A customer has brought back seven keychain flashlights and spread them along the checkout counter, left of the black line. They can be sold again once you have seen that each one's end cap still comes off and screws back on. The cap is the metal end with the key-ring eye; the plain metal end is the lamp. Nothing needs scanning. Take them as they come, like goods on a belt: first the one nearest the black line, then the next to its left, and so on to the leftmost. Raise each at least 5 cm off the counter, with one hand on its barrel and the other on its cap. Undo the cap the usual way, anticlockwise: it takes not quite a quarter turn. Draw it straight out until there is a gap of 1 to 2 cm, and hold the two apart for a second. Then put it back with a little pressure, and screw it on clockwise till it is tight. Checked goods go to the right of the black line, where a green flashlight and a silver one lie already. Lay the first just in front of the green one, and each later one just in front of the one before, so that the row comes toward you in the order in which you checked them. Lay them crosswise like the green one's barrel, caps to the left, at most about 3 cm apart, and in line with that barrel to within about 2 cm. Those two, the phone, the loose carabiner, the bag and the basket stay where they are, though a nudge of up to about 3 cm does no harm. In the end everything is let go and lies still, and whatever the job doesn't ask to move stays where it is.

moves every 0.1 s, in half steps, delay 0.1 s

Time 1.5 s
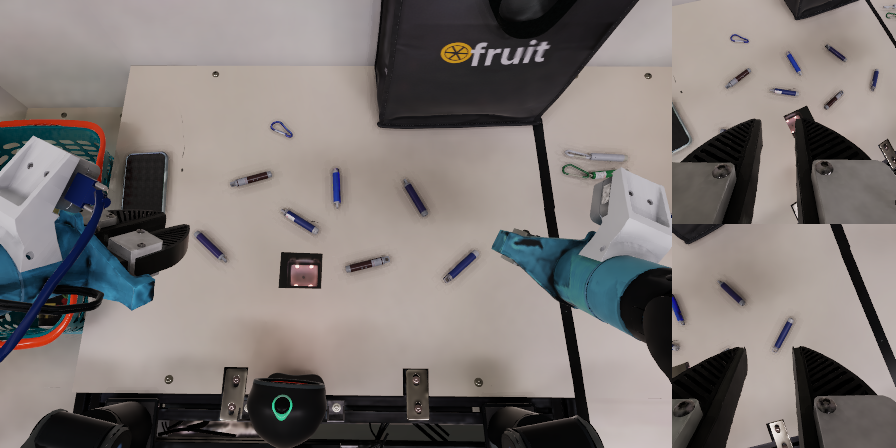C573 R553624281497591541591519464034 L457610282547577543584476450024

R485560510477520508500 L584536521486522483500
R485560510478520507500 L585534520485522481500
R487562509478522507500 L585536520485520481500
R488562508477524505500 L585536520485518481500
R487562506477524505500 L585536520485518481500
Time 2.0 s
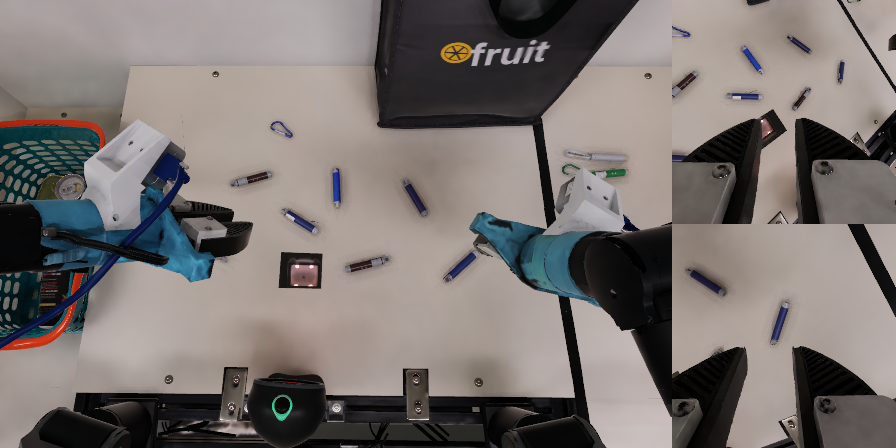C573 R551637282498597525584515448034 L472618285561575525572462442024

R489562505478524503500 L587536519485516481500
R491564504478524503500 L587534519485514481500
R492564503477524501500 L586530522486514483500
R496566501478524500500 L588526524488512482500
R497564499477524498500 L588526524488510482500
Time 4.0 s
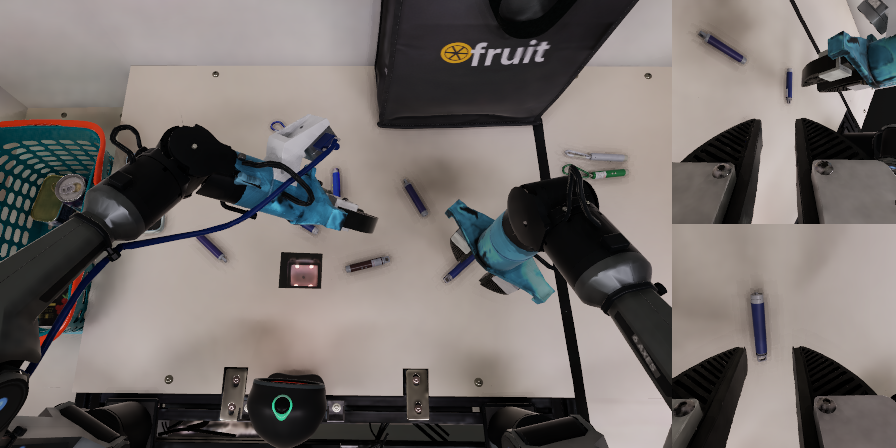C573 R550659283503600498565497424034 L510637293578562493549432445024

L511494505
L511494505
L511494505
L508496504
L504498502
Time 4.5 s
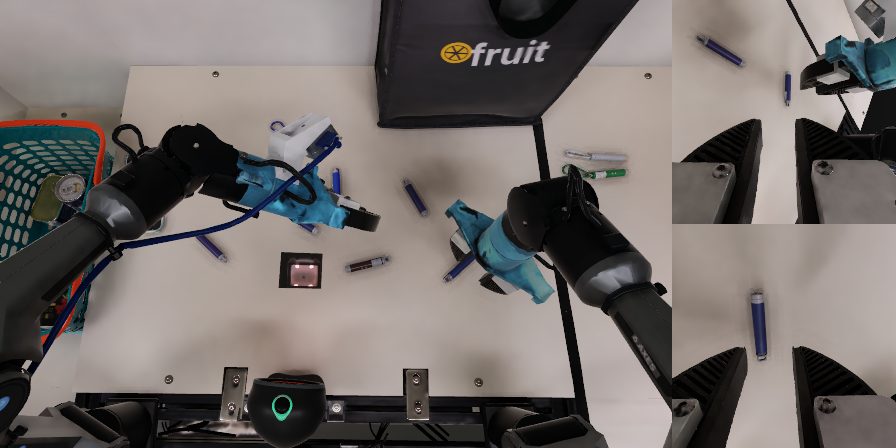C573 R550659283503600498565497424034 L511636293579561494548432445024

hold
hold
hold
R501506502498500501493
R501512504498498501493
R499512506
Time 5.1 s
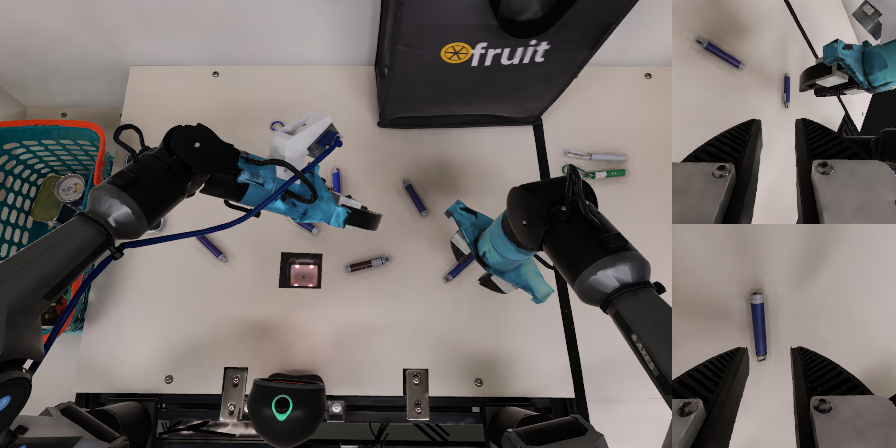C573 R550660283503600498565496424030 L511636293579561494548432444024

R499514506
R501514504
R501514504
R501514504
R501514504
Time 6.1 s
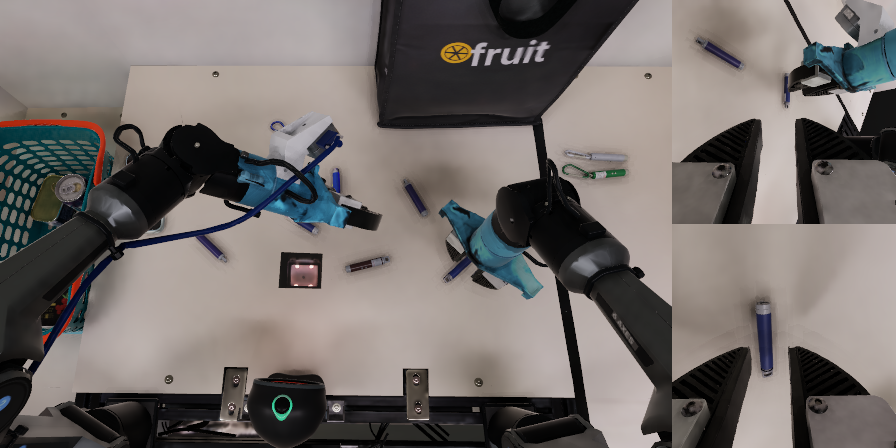C573 R549665285502600497565496424028 L511636293579561494548432444024

R502514506
R501514504
R502514503
R502516503
R502514503
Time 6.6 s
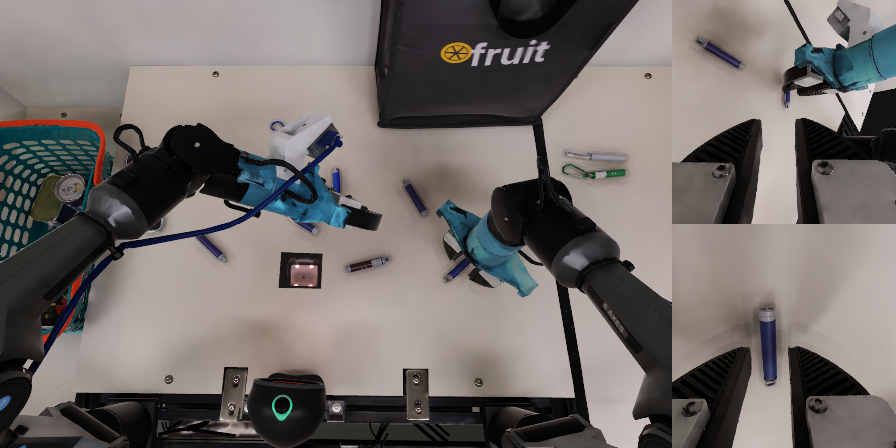C573 R549668286502600497565496424028 L511636293579561494548432444024

R501514504
R502514503
R502514503
R502512503
R503510501
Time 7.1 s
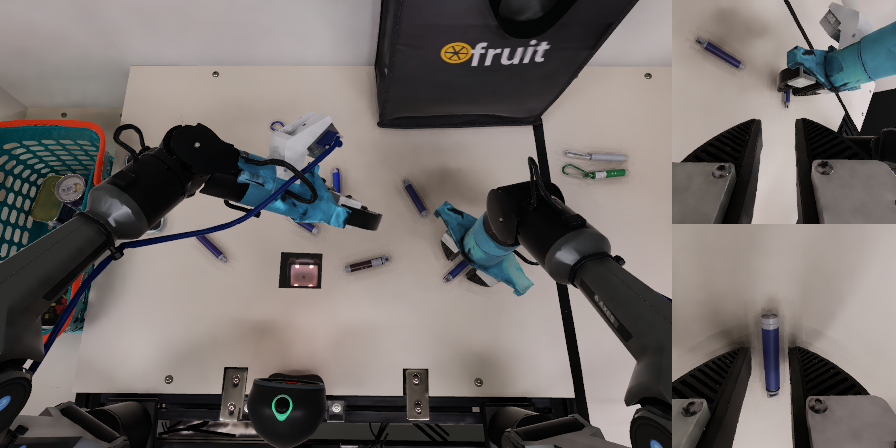C573 R549671286502600497565496424028 L511636293579561494548432444024

R503510501
R503512501
R500500500
hold
R500500500
R502498499
R502496499
R502494499
R502492499
R500492500
R501492502500500500472
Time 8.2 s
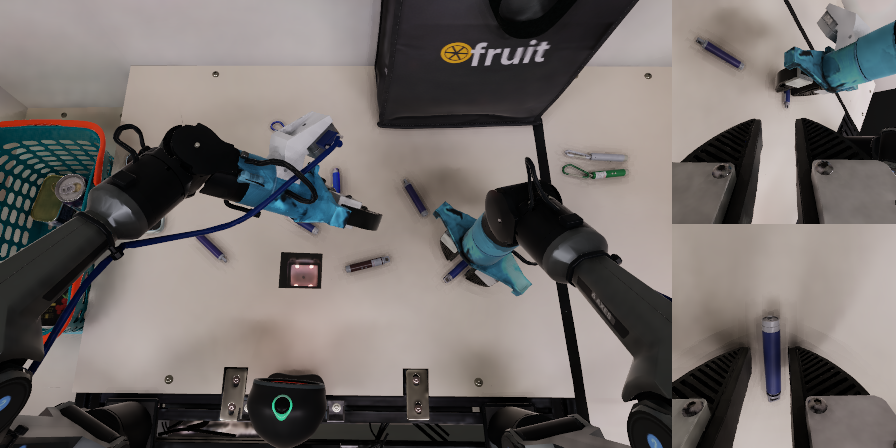C573 R549672286502600497565497424028 L511636293579561494548432444024

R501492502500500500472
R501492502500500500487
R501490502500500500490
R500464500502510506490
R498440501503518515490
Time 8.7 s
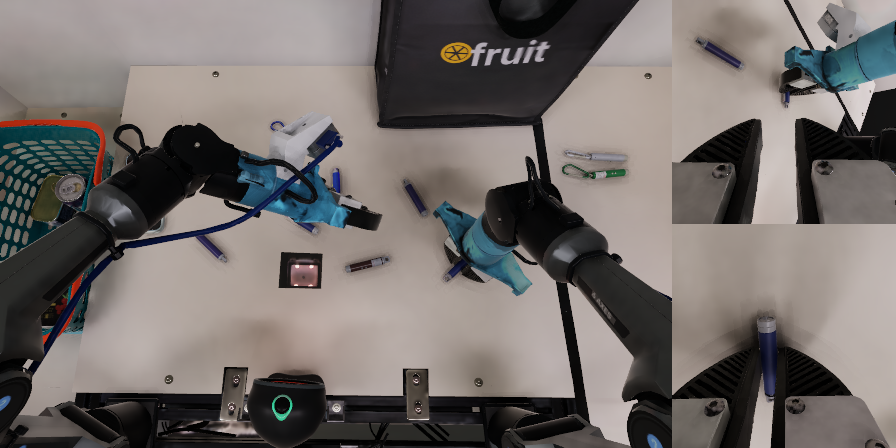C573 R549671286502600497565496424012 L511636293579561494548432444024

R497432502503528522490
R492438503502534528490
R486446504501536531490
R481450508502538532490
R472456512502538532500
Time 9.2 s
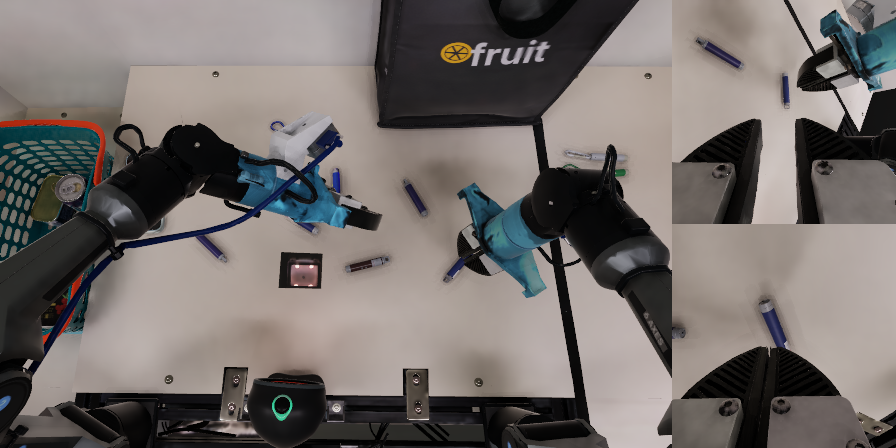C573 R548660287486599500547506412000 L511636293579561494548432444024

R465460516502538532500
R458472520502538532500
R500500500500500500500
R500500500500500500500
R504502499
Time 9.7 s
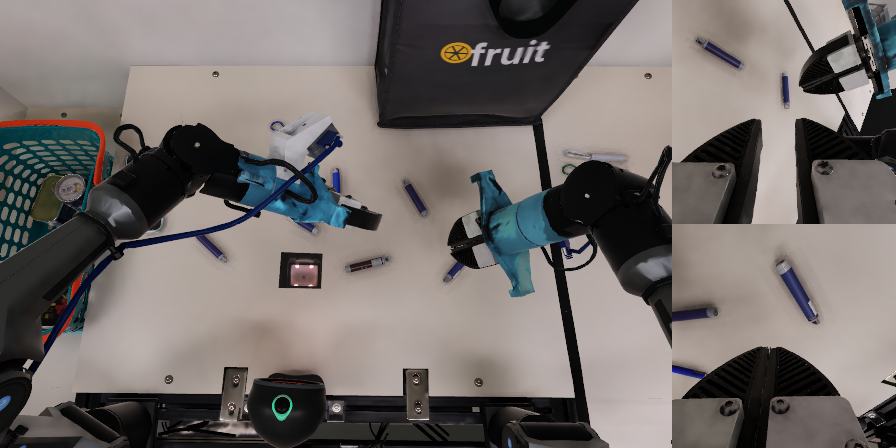C573 R543654289471596504528513405000 L511636293579561494548432444024

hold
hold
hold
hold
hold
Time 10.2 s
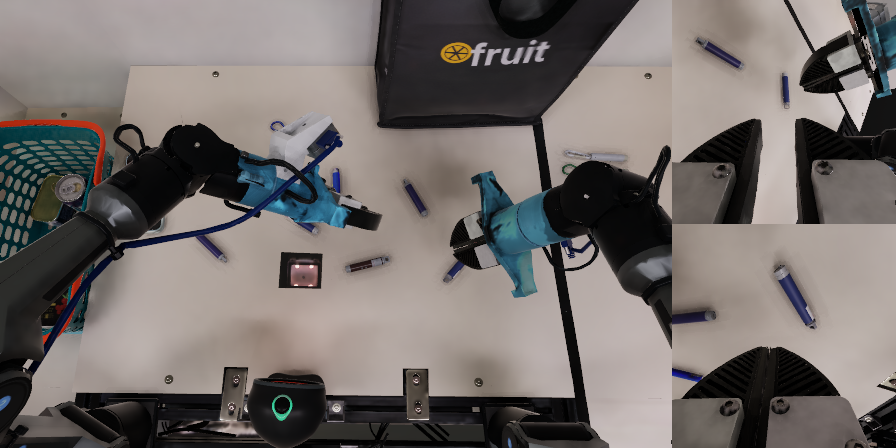C573 R544655289471596504528513405000 L511636293579561494548432444024

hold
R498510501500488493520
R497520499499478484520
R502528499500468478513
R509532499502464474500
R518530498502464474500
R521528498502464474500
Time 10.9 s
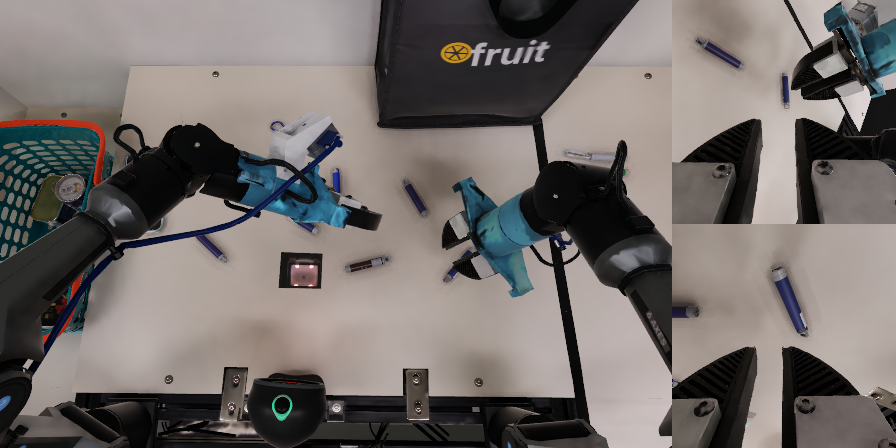C573 R543659287482598498547507412019 L511636293579561494548432444024

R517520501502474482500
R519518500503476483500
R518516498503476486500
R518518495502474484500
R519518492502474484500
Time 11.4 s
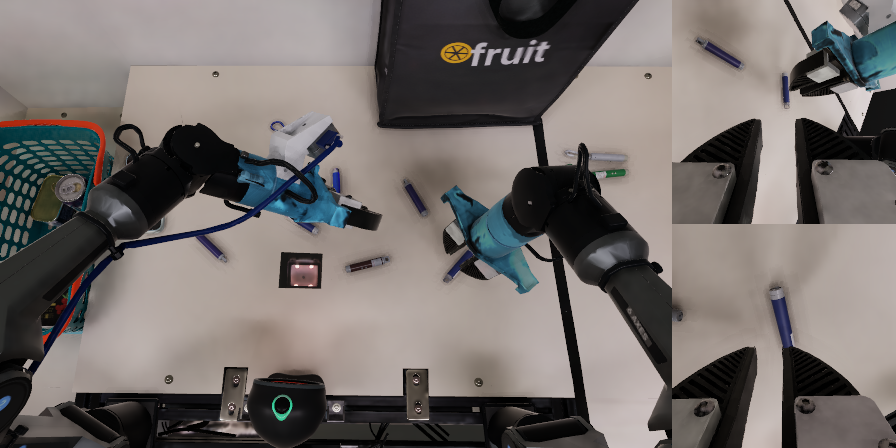C573 R545661287492600498560503420019 L511636293579561494548432444024

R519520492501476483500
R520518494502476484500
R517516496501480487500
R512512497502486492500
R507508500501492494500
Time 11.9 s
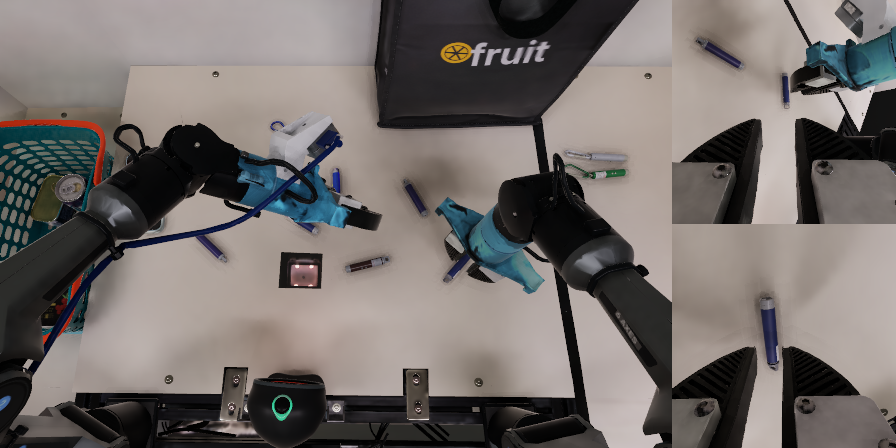C573 R548663285501600498571498430019 L511636293579561494548432444024

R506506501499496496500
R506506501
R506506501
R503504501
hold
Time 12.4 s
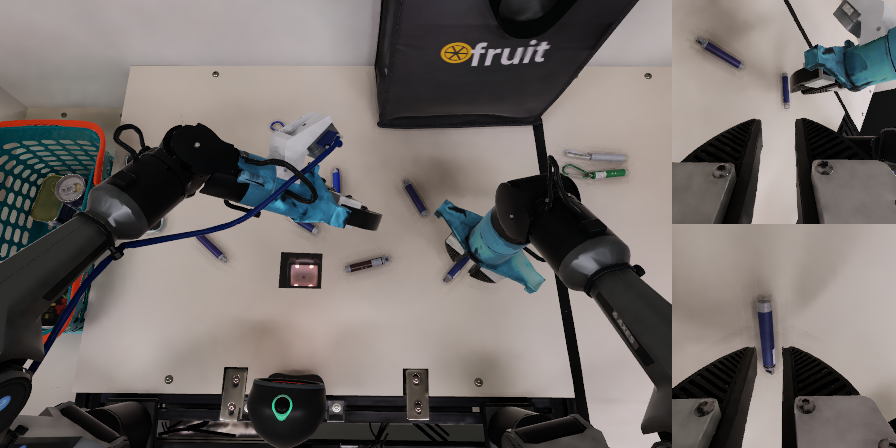C573 R548664285502600498572497431019 L511636293579561494548432444024

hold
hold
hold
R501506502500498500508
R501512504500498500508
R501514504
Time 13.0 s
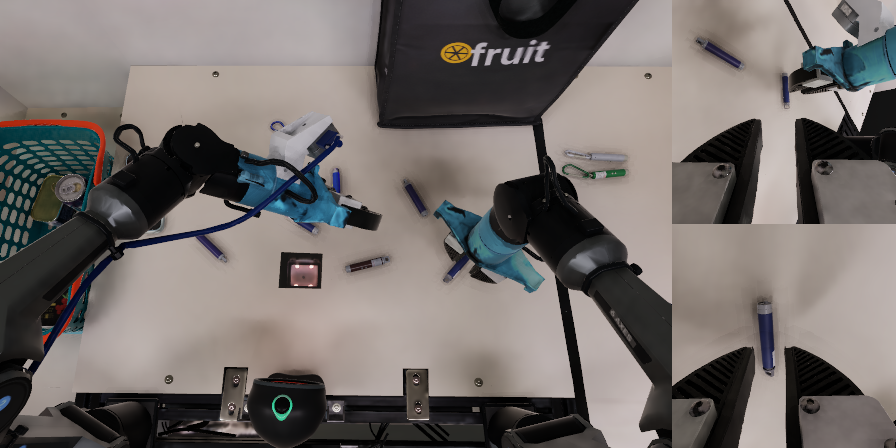C573 R548665285502600498573497431024 L511636293579561494548432444024

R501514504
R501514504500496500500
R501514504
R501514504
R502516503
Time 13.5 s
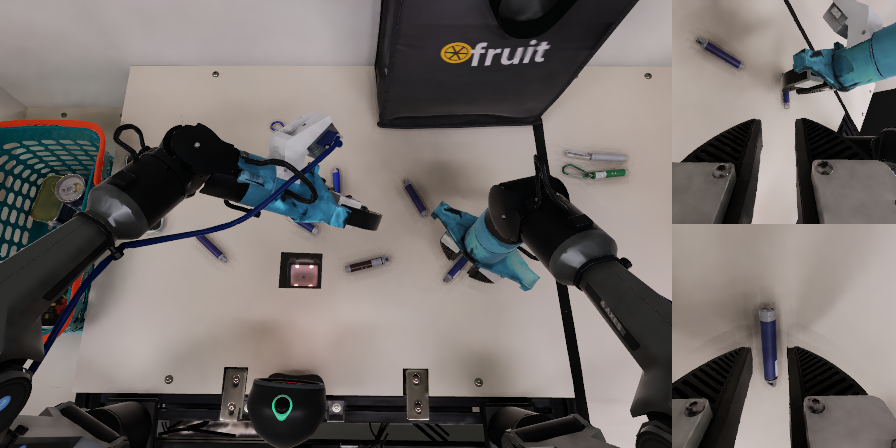C573 R548668286503600498573497432026 L511636293579561494548432444024

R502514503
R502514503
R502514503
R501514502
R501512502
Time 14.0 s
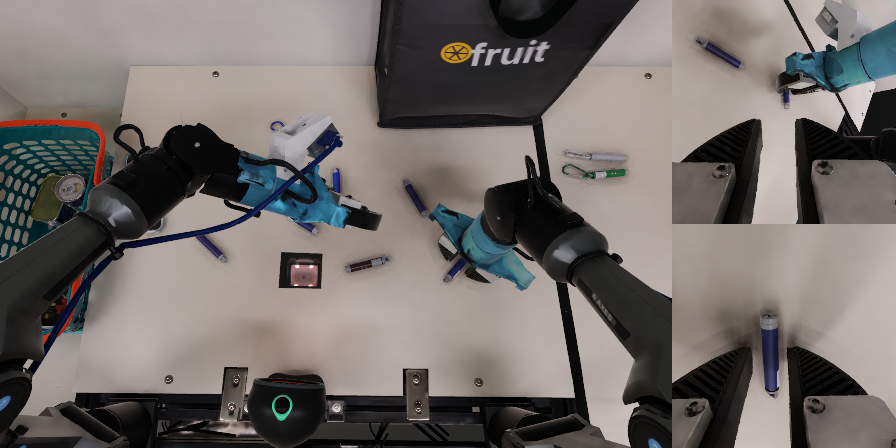C573 R548671287503600498574497433026 L511636293579561494548432444024

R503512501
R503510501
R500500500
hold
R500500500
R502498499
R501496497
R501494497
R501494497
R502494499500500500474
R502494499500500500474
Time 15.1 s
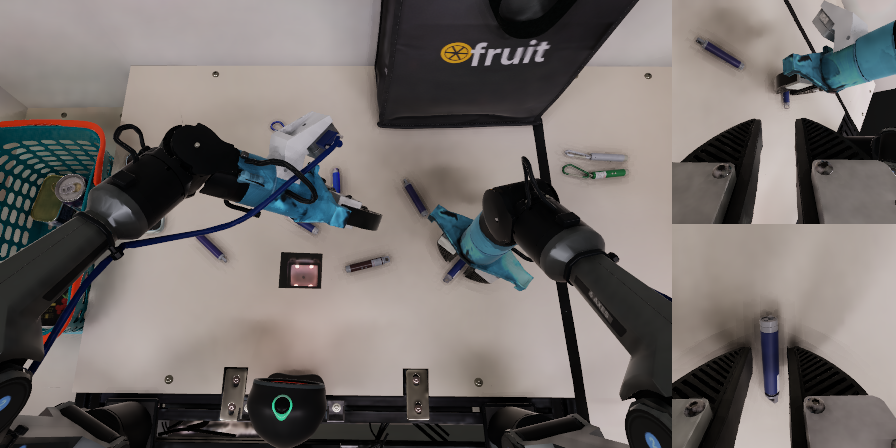C573 R548672287503600498574497433020 L511636293579561494548432444024

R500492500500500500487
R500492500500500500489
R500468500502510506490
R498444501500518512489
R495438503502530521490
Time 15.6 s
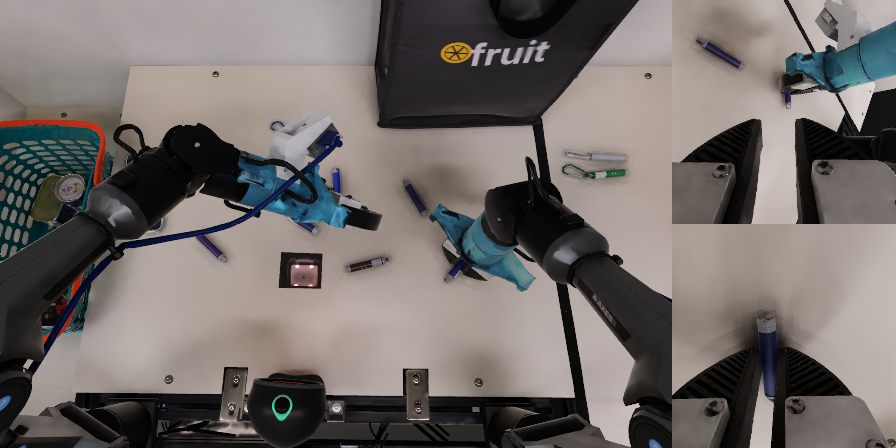C573 R548670287502600498573497431012 L511636293579561494548432444024

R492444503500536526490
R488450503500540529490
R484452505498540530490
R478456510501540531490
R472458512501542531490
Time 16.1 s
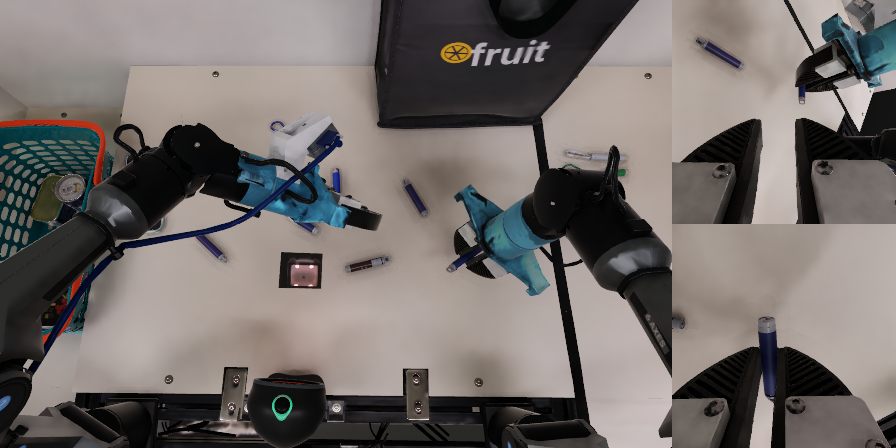C573 R548659287485599500554508416012 L511636293579561494548432444024

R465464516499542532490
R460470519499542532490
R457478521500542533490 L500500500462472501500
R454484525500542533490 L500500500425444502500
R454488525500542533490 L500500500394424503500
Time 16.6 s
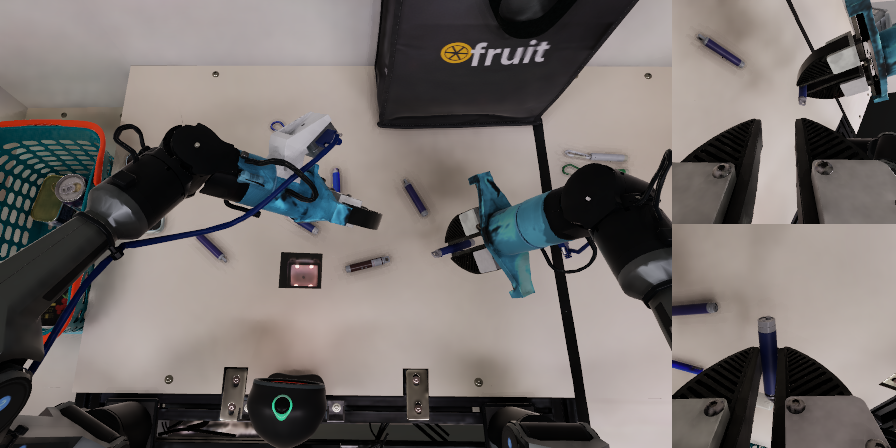C573 R541654290467594506527515405012 L511636293579561494552428454024

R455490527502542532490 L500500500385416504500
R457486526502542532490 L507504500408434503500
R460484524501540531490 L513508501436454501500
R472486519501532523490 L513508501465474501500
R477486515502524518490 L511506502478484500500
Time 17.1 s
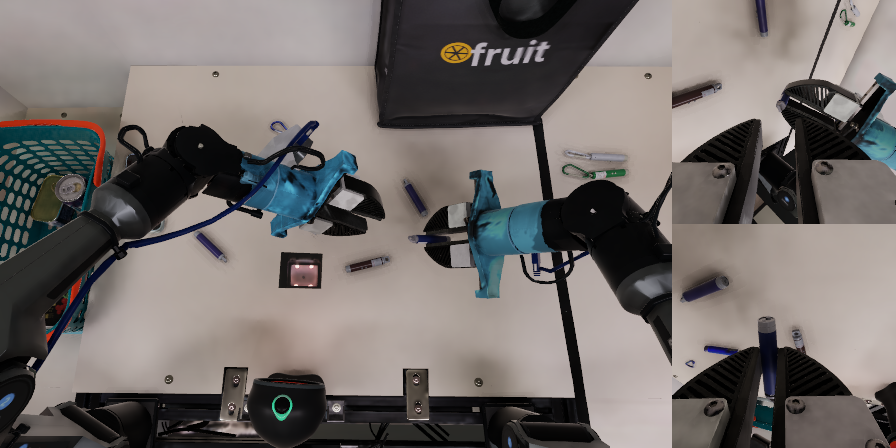C573 R533652293451586516499518402012 L512637293580559494558424529024

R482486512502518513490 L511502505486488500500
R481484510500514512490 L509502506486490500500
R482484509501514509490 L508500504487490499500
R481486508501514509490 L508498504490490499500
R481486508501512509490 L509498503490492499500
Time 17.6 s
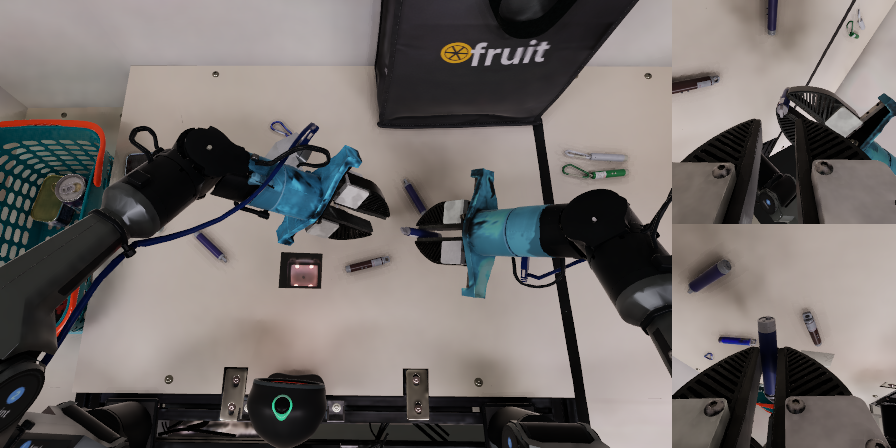C573 R529650294447582521488518402012 L514638294581559494556428542024

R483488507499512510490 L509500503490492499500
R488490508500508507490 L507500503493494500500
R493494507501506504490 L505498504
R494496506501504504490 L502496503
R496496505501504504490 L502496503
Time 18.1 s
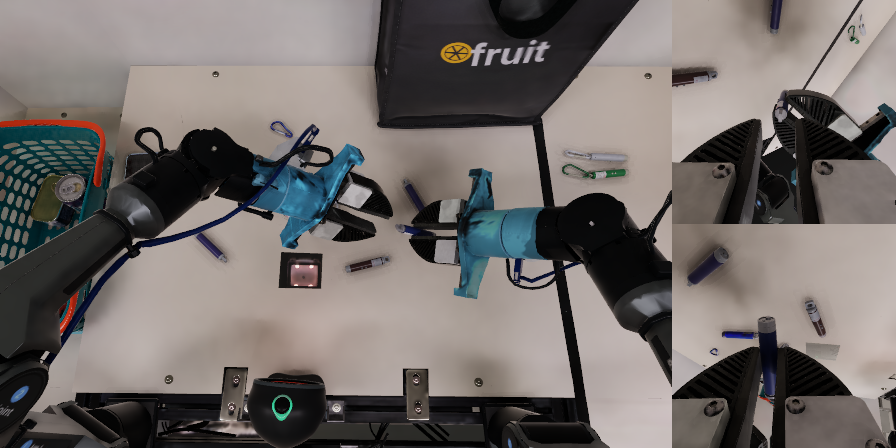C573 R528649294446581523484517403012 L515638294581559494554431548024

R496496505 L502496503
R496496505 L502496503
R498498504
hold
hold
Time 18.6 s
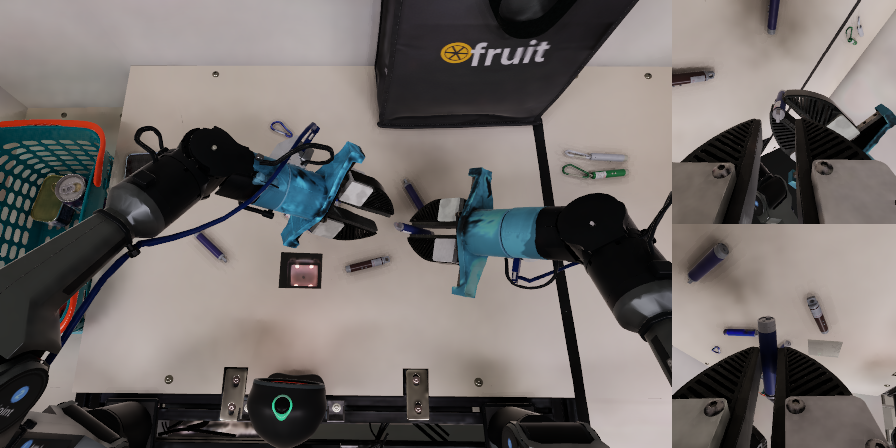C573 R527649295445580524482517403012 L515638294581558495553430548024

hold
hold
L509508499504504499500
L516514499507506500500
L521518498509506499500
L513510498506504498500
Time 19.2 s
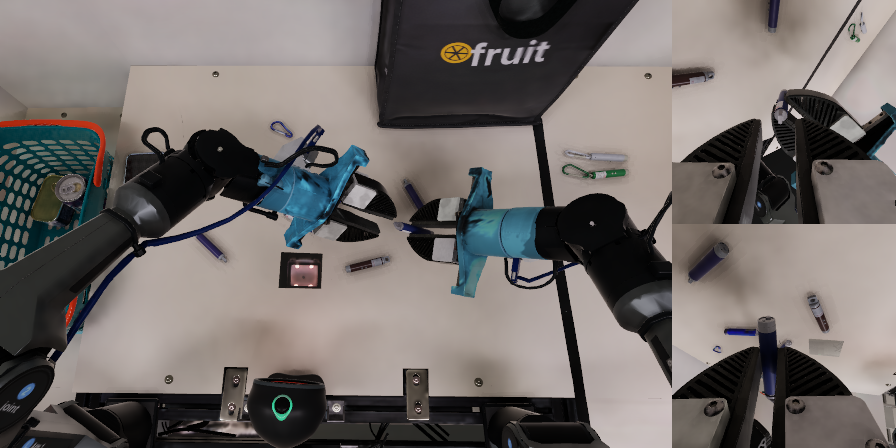C573 R527649295445580524482517403012 L517640293581559493555430545024

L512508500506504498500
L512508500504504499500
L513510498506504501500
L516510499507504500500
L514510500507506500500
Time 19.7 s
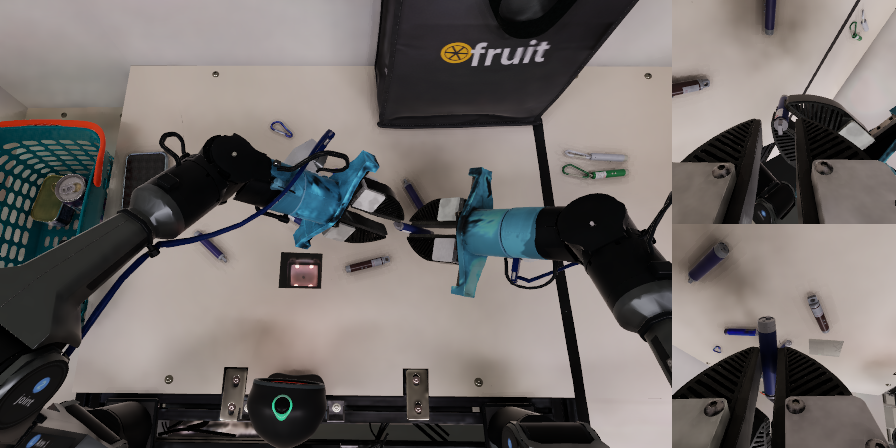C573 R527649295445580524482517403012 L519642294580559494556428542024

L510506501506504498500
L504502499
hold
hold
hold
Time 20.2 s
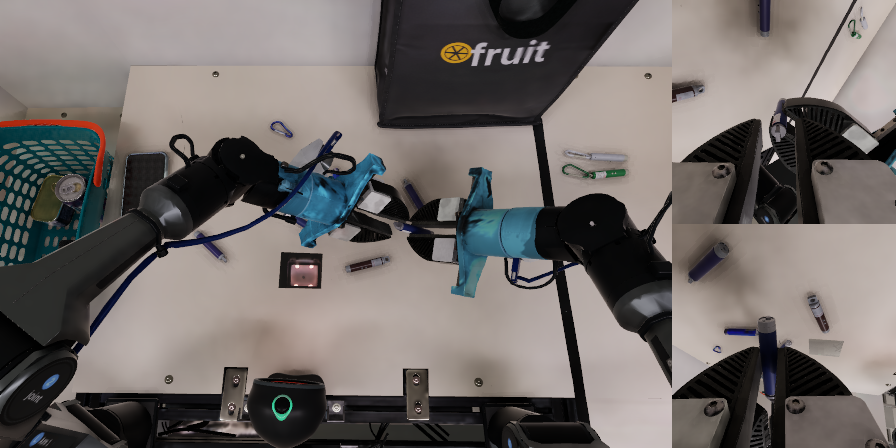C573 R527649295445580524482517403012 L521643294581559495556427540024

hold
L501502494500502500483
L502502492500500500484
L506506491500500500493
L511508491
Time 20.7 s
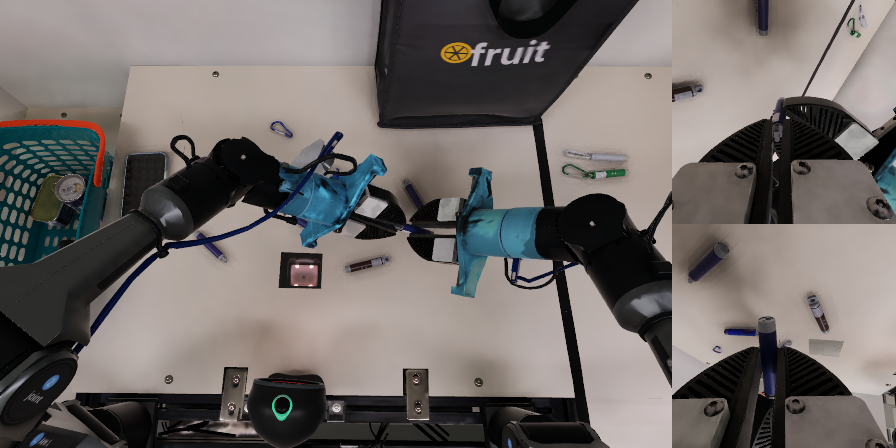C573 R527649295445580524482517403012 L521643294581559495556427539006

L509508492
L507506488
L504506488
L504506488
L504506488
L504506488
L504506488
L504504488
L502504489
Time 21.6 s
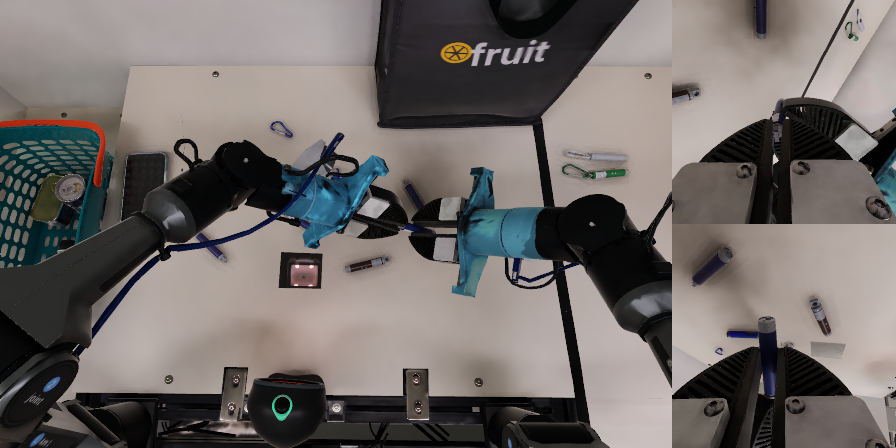C573 R528649295446580525481517403012 L522643294581559497555426539006

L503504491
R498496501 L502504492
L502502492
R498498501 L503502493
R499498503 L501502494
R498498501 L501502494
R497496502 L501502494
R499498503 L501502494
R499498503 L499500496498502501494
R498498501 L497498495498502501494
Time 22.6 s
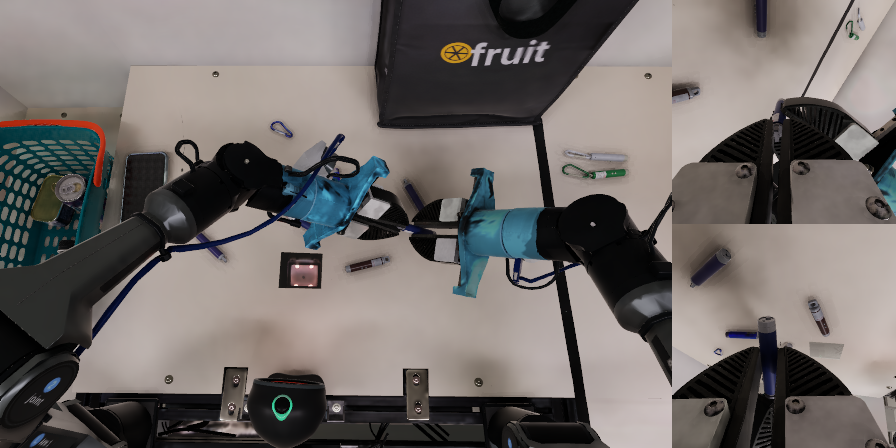C573 R528649295446580525481517403012 L522643294581559496555426539004

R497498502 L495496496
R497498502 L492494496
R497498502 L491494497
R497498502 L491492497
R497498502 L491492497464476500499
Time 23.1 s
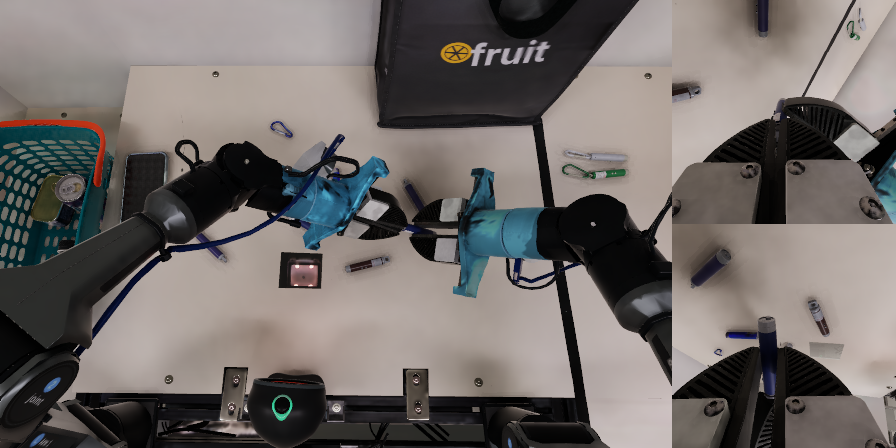C573 R528649295446580524481517403012 L522643294581559496555427540002

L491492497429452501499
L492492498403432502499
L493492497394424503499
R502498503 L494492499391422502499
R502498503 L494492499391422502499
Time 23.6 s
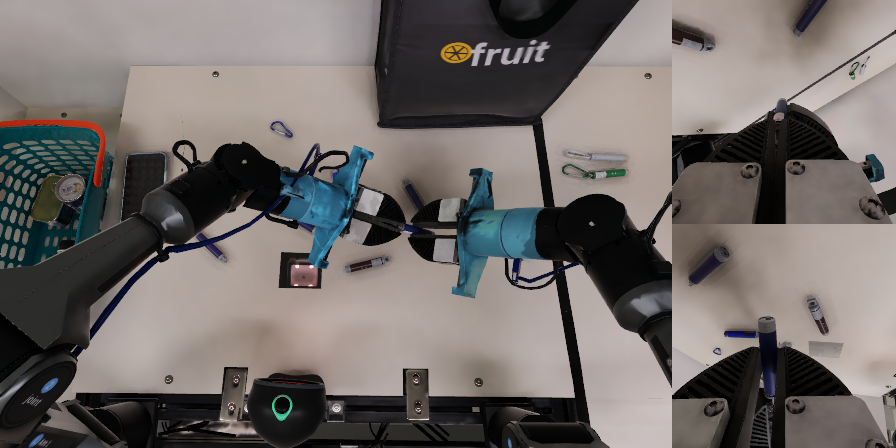C573 R527649295445580524482517403012 L521644294581558497527467590002

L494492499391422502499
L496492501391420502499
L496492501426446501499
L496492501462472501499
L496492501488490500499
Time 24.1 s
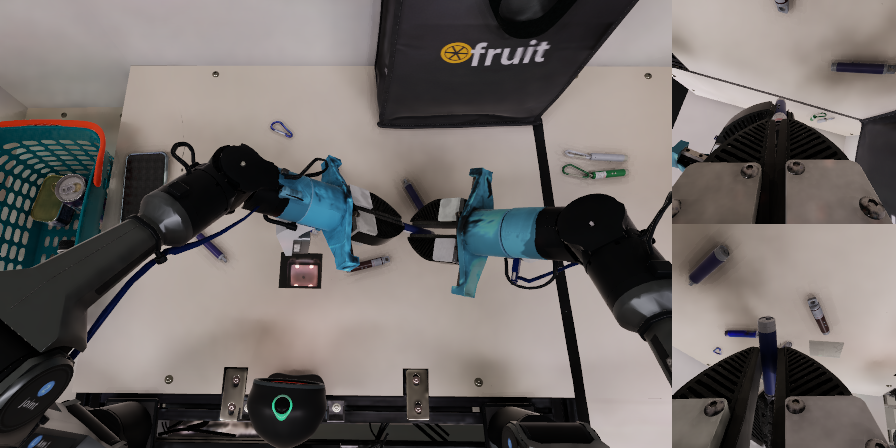C573 R527649295445580524481517403012 L521644294581559499484524596002

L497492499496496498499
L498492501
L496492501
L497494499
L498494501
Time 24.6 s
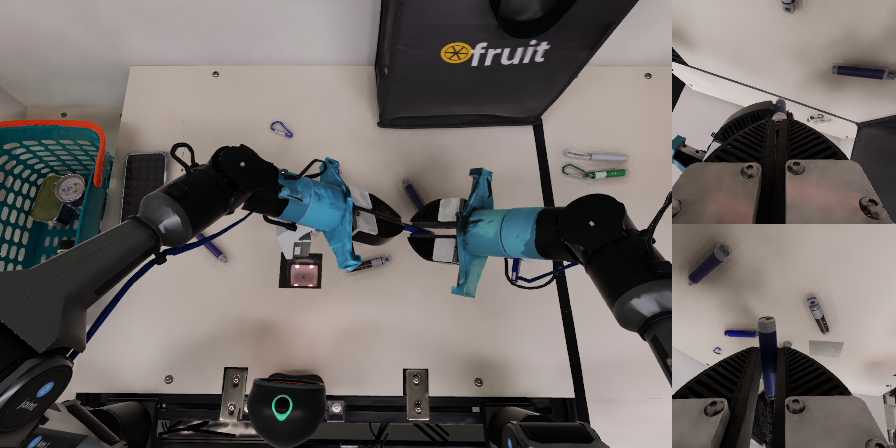C573 R527649295445580524482516403012 L520644293581559499482526595002

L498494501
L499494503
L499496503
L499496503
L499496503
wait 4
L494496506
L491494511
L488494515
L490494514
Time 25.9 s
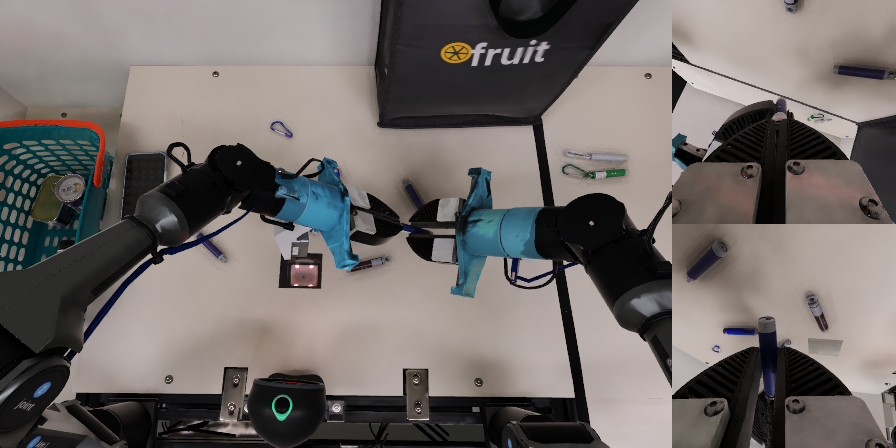C573 R526649295444580524482516403012 L520643293581558498482528594002

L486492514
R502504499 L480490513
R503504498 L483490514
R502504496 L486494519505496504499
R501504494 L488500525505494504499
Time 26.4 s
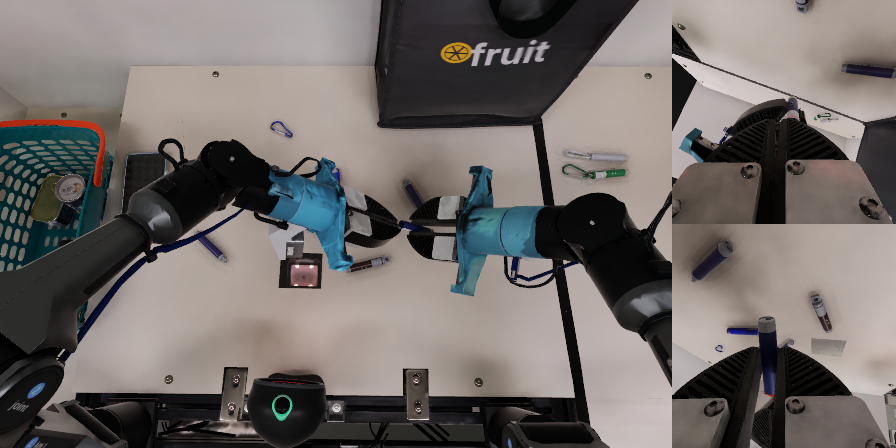C573 R527648296445579525481518403012 L519641291582557494486530594002

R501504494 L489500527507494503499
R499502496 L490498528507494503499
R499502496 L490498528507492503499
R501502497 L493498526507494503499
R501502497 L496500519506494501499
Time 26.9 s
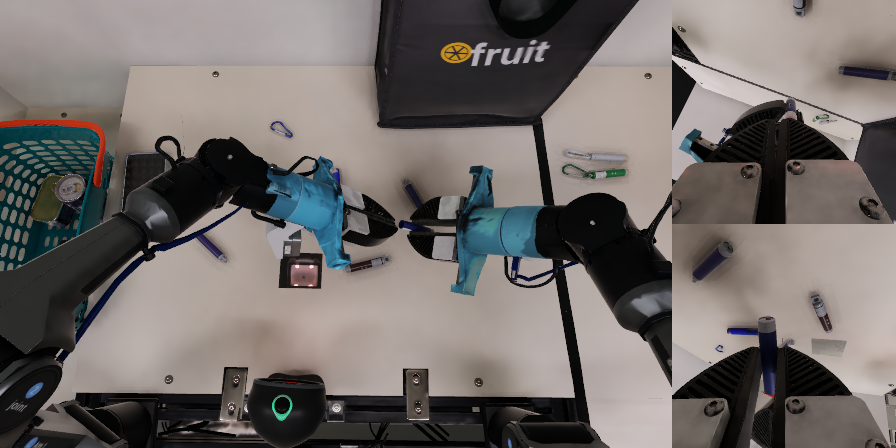C573 R527648296445579525481518403012 L518641292581558495485529594002

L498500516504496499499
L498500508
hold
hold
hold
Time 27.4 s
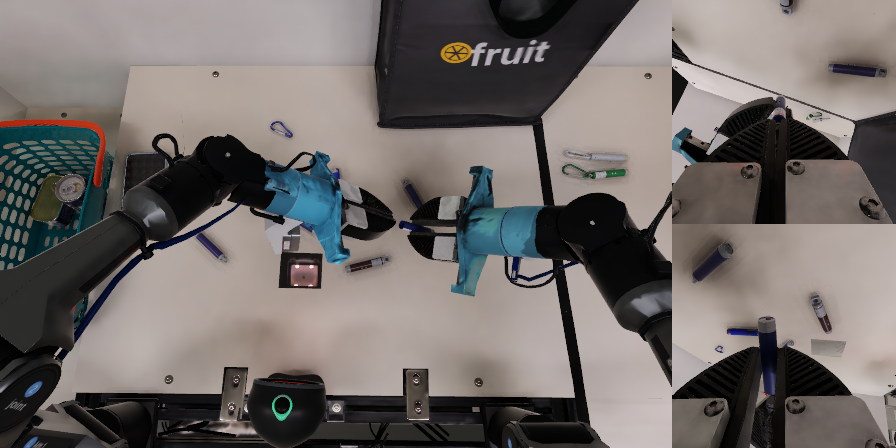C573 R527648296445580525481518403012 L517641294581559498483527595002

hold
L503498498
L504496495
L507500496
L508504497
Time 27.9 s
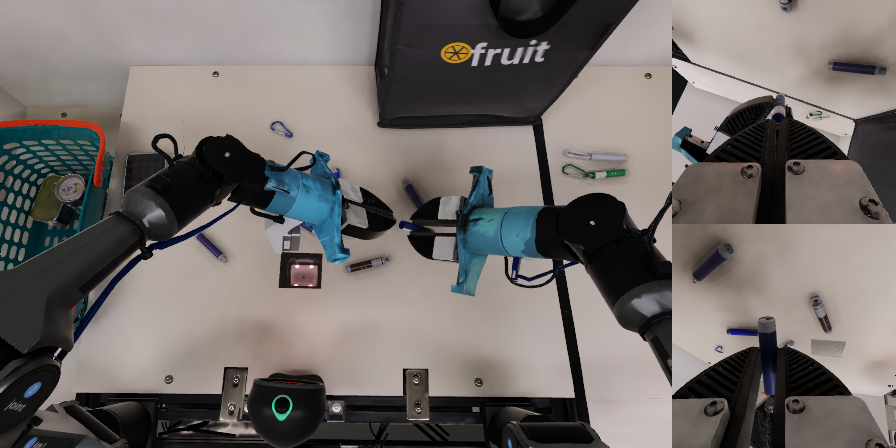C573 R527648296445580525481518403012 L517641295581558498483527595002

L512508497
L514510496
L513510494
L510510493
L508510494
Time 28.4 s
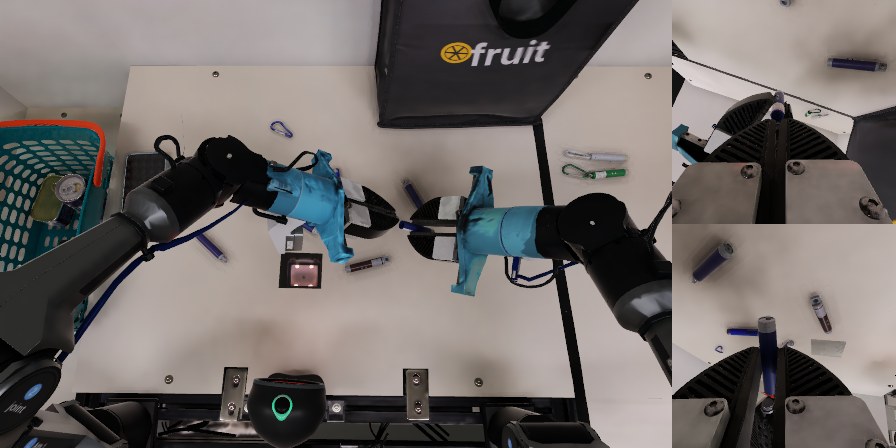C573 R527648296445580525481518403012 L518641295582558500482526595002

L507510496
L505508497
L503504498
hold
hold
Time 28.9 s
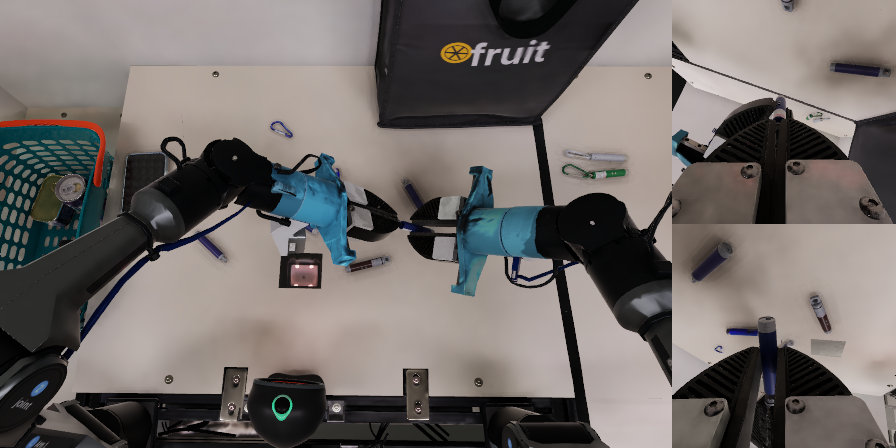C573 R527648295445580525482517403012 L519642294581558498482527595002

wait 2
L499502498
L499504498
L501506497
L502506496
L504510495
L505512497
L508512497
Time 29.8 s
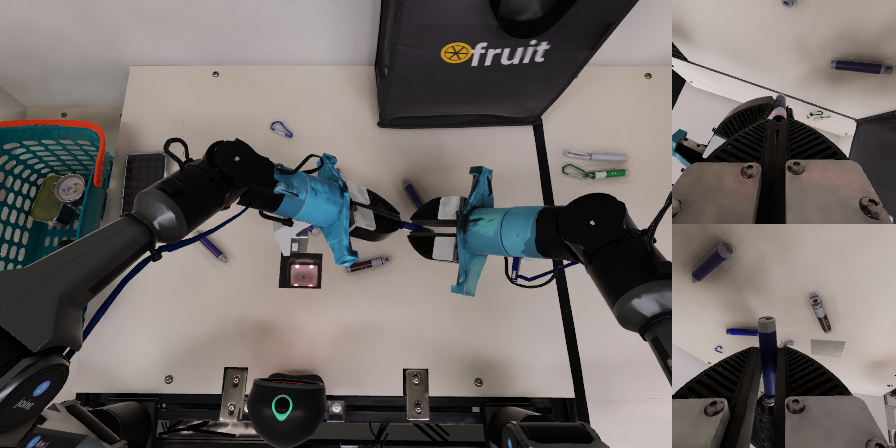C573 R527649295445580525482518403012 L520642294582558499482527595002

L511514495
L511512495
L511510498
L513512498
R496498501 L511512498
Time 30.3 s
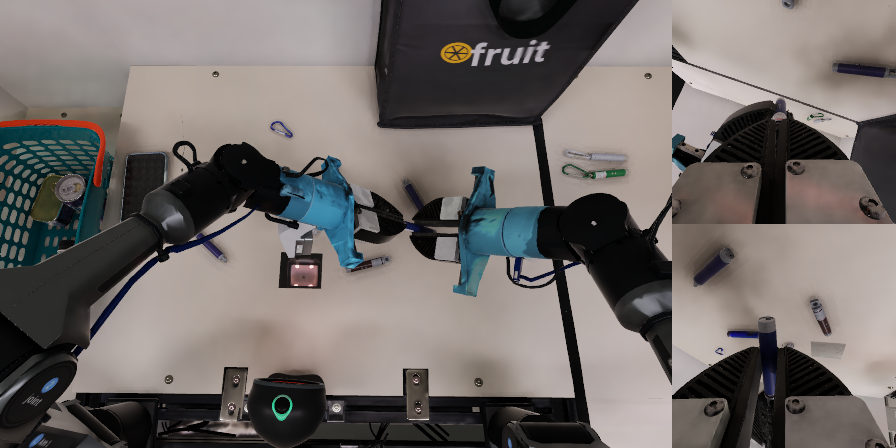C573 R528649295446580525481518403012 L521644294581558499482527595002

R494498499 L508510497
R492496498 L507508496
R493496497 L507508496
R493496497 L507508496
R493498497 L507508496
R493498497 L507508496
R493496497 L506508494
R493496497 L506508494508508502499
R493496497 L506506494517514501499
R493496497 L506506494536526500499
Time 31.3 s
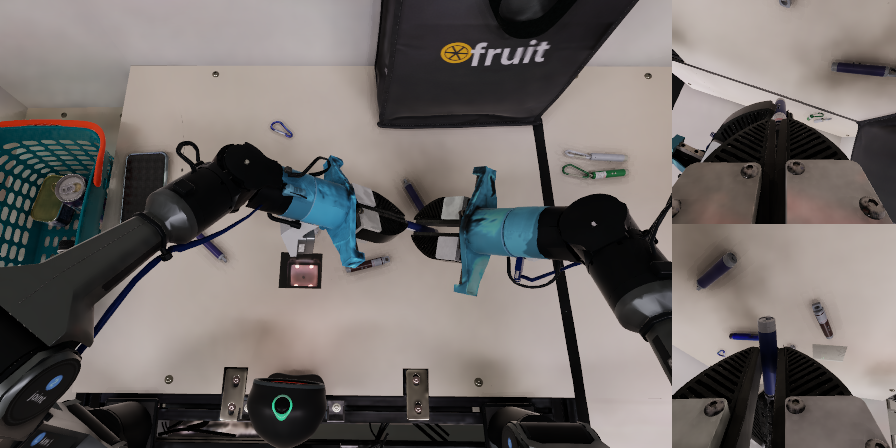C573 R529649296446580526481518404012 L522644295582558499485523596002

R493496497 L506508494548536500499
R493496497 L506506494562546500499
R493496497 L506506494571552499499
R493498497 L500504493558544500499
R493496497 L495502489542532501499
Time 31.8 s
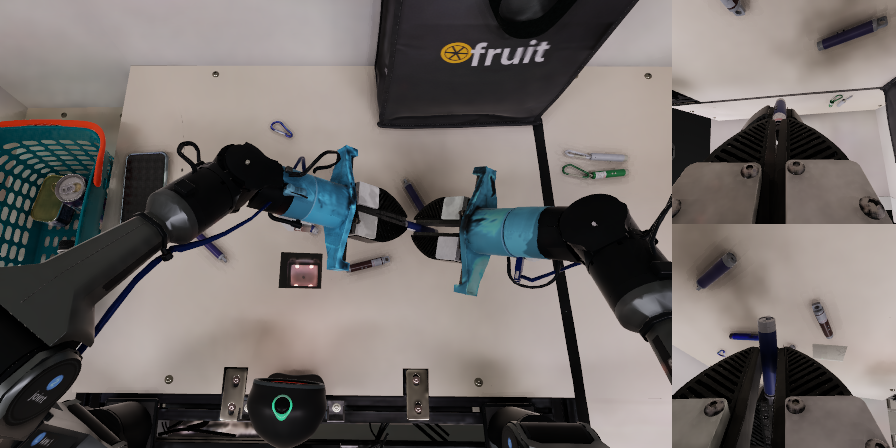C573 R529649296446580526481518404012 L522644295582558498511487599002

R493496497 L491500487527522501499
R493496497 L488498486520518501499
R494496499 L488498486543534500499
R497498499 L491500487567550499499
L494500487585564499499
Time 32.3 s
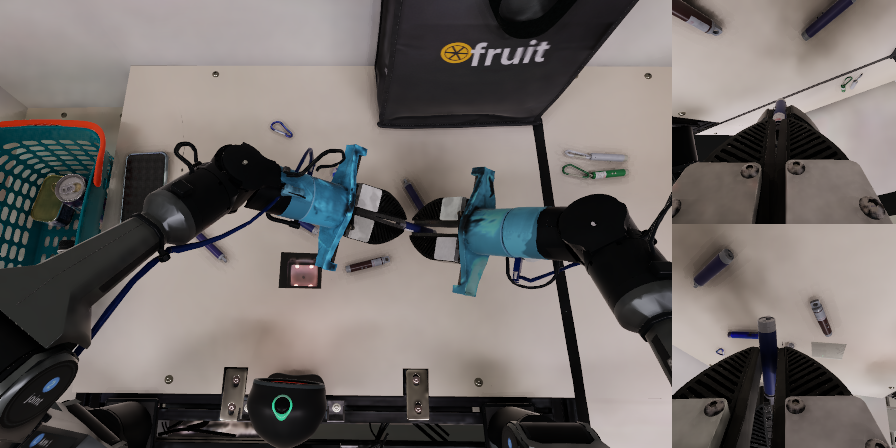C573 R528649295446580525481517403012 L522643294582558498528463588002

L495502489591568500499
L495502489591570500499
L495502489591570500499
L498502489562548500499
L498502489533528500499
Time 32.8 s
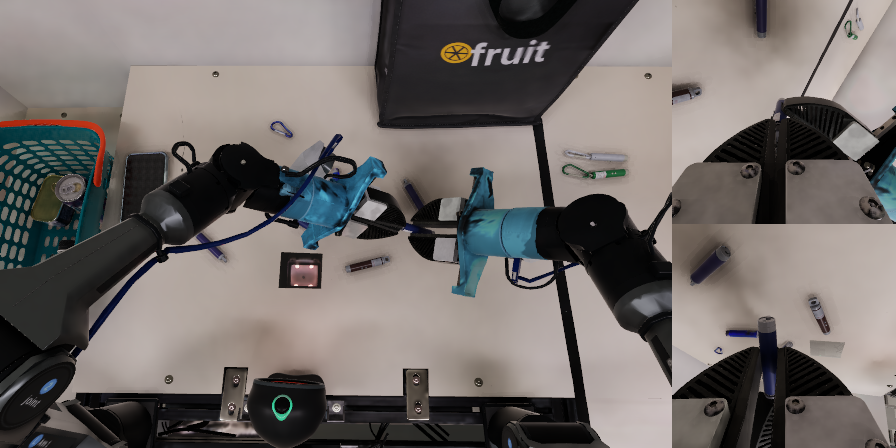C573 R527649295445580525481517403012 L522643294581558497555424534002

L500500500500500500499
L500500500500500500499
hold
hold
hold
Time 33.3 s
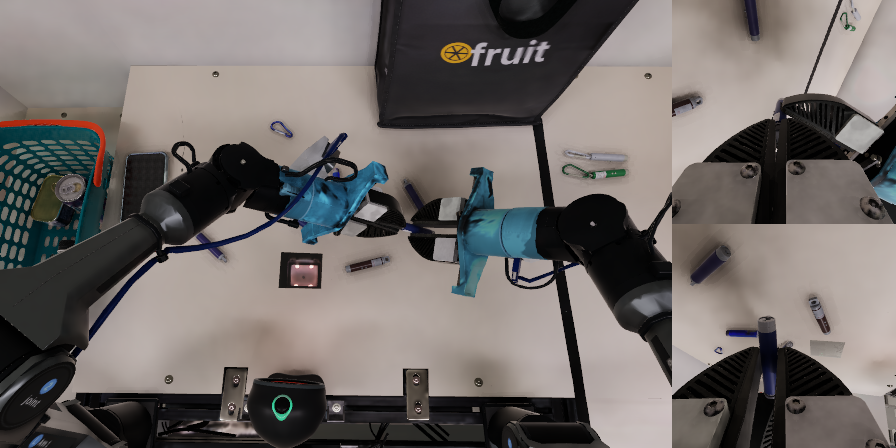C573 R527649295445580525481517403012 L522643294581558497556422528002

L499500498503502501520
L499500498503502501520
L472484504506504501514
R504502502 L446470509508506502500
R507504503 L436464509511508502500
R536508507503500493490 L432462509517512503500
